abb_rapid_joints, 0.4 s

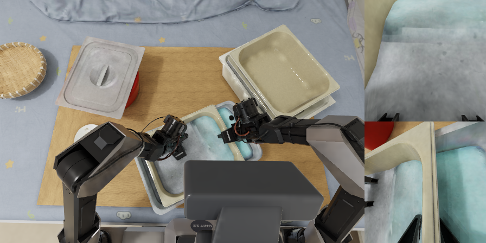R joints 30 110 -61 6 11 8, 324 -103 86, 8 44 -89, 38 -84 -38, 16. L joints -39 117 -55 -11 2 27, 305 53 42, 20 -37 -91, -88 -47 -1, 45. Camera 178 52 763, 29 0 -96, -1 -100 0
T_ROB_R: MoveAbsJ [29.7,110.2,-61.1,6.5,11.3,7.5], vmax, fine, tool0;
T_ROB_R: g_MoveTo 15.6;
T_ROB_L: MoveAbsJ [-39.2,117.1,-54.8,-10.7,2.2,27.3], vmax, fine, tool0;
T_ROB_L: g_MoveTo 44.8;

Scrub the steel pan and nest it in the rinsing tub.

T_ROB_R: MoveAbsJ [29.7,110.2,-61.1,6.5,11.2,7.6], vmax, fine, tool0;
T_ROB_R: g_MoveTo 0.0;
T_ROB_L: MoveAbsJ [-46.2,112.0,-31.0,-26.3,8.0,21.2], vmax, fine, tool0;
T_ROB_L: g_MoveTo 28.1;
